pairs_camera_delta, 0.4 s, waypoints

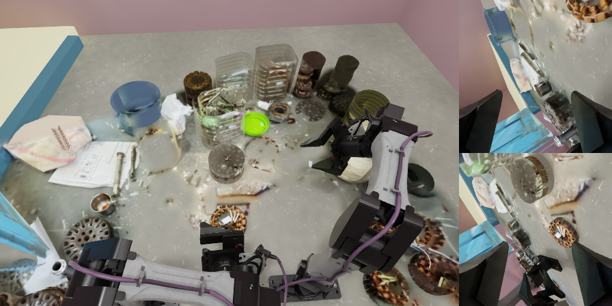R 237 3 731, -56 -2 83, 52 78 36, 75. L -59 224 658, -13 -40 91, 1 91 41, 83. Camera 837, 0 -57 -82

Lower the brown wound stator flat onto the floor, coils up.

R: position x=+0 y=+0 z=+0 grip=-1 | L: position x=+2 y=-3 z=-9 rotation rx=-0.4 ry=+1.8 rz=-0.5 grip=+1
